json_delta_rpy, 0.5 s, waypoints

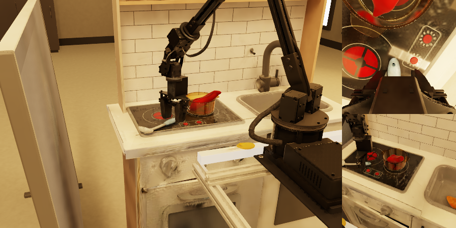R 275 154 94, -7 3 -100, -88 -48 5, 35. Camera -479 381 442, 88 -26 -40, -28 -96 1

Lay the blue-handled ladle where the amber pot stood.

{"arm": {"position": {"x": 7.3, "y": 4.3, "z": 75.5}, "rotation": {"roll": 1.0, "pitch": -2.0, "yaw": 0.3}, "grip": 1.00}}
